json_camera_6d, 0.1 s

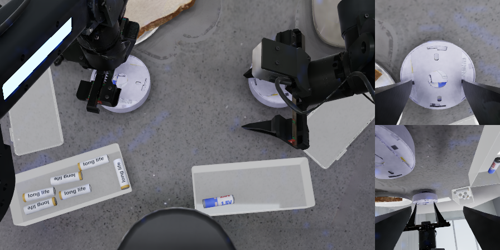R 94 -36 659, -76 19 62, -8 92 -39, 82. L -114 -77 726, 0 30 95, -22 93 -29, 66. Camera 719, 0 -30 -95
{"right": {"position": [0.094, -0.036, 0.659], "rotation": [0.642, 0.344, 0.685, -0.079, 0.919, -0.387], "gripper": 0.082}, "left": {"position": [-0.114, -0.077, 0.726], "rotation": [0.975, 0.211, -0.069, -0.221, 0.930, -0.292], "gripper": 0.066}}

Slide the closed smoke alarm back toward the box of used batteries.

{"right": {"position": [0.122, -0.038, 0.657], "rotation": [0.650, 0.610, 0.453, -0.340, 0.767, -0.544], "gripper": 0.082}, "left": {"position": [-0.112, -0.075, 0.726], "rotation": [0.975, 0.209, -0.074, -0.222, 0.928, -0.298], "gripper": 0.066}}
